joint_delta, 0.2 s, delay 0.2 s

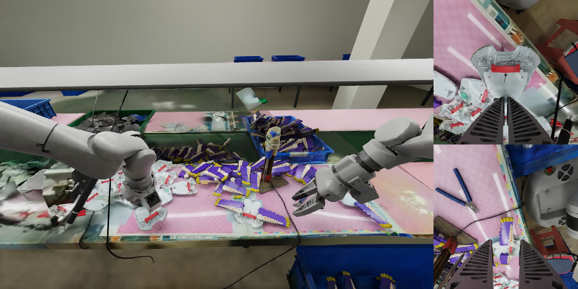R joints 108 -88 -175 -121 -137 32 -43, 424 -243 117, 18 45 -87, -94 34 -1, 57. L joints -71 54 150 -132 17 35 -61, 481 312 80, 31 29 -90, -69 72 -1, 6. Base. Camera 41 25 618, 84 0 -54, -1 -100 -2

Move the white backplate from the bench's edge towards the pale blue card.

R500500500500500500500501 L548425435527445541500494 B500500500
